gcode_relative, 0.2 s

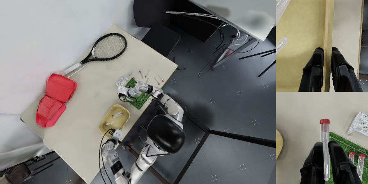R 368 -44 93, 59 31 -75, 46 -89 0, 10. L 210 190 50, 12 -54 -83, -99 -8 -9, 5. Camera 162 23 880, 15 -19 -97, -79 -61 0

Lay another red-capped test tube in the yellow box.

T1 G91 G1 X-14.3 Y56.3 Z9.2 A-1.5 B2.1 C12.2 S0.0
T2 G91 G1 X0.0 Y0.0 Z0.0 A0.0 B0.0 C0.0 S0.0
